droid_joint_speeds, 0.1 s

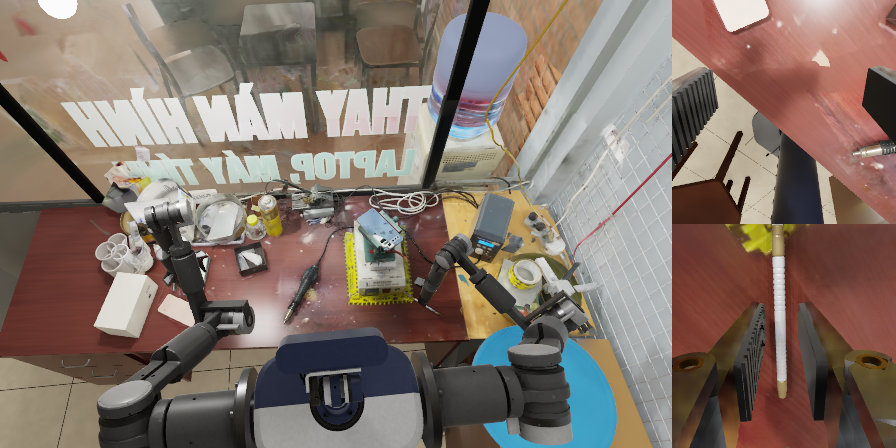R joints -65 55 55 -105 43 103 -11, 381 -335 40, 0 0 -100, 75 -66 0, 18. L joints -129 -105 89 -104 23 145 -31, 448 422 259, -6 2 -100, 66 -75 -6, 75. Camera -91 -10 1426, 51 -2 -86, -9 -100 -3

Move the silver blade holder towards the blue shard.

[-0.07, 0.00, -0.03, 0.04, -0.05, -0.10, -0.02, 0.76, 0.00, 0.00, 0.00, 0.00, 0.00, 0.00, 0.00, 0.00]
